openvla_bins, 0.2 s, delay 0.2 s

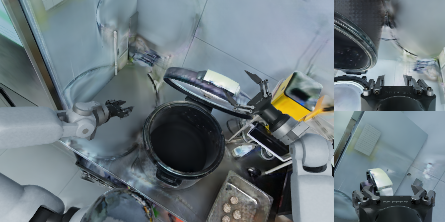R 216 -96 702, -64 -72 27, 75 -67 0, 92. L -165 -25 949, 37 -19 91, -84 -49 24, 45. Camera 1196, 19 -50 -85

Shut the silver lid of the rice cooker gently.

108 166 132 148 141 112 228 128 128 128 128 128 128 113
